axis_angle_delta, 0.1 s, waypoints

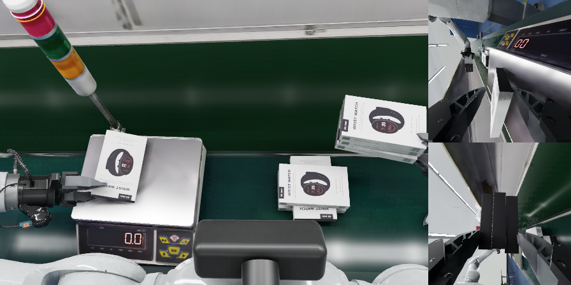R 332 -338 199, 56 83 1, 0 0 -100, 65. L 254 345 147, 18 -88 -44, -9 43 -90, 50. Camera -3 9 907, 44 9 -89, 4 -100 -8

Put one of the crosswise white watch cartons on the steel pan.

right position: 0.0 0.0 0.0; rotation: -0.04 0.11 0.99 0.9; gripper: 2.5
left position: -0.1 1.5 -1.0; rotation: 0.98 0.18 0.06 4.0; gripper: 5.0
